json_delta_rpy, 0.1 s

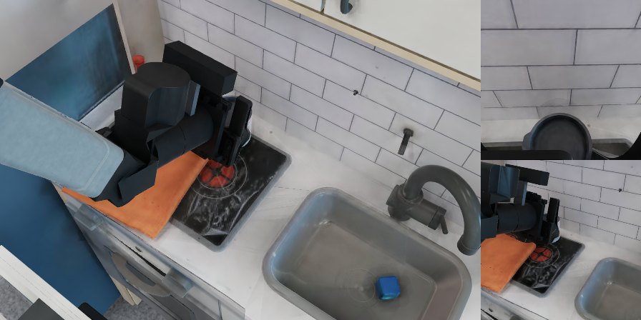R 460 -5 88, 92 -2 -40, -2 -100 0, 60. Camera 113 -278 638, 46 33 -82, 58 -81 0

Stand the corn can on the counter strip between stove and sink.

{"arm": {"position": {"x": 0.5, "y": -0.7, "z": -0.2}, "grip": 0.62}}
